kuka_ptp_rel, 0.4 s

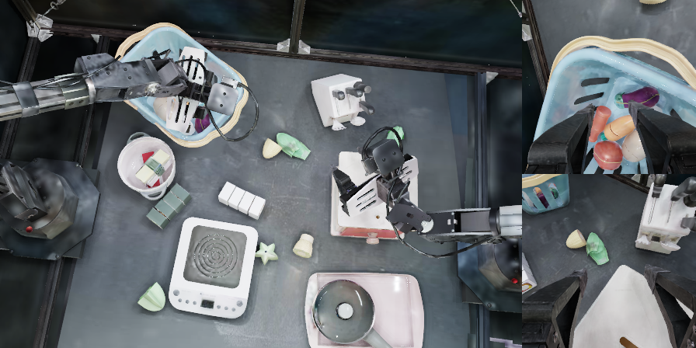R joints 0 -10 52 -87 42 122, 134 -120 146, 65 55 -52, 63 -78 -4, 57. L joints 36 -6 34 3 34 46, 240 162 127, 29 -36 -89, -93 14 -35, 33. Camera -190 22 1062, 29 2 -96, 11 -99 1

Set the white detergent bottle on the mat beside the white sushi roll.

L: PTP_REL {A1 3.11, A2 4.85, A3 -7.09, A4 -4.72, A5 15.75, A6 13.51}
L: GRIP(32.6)
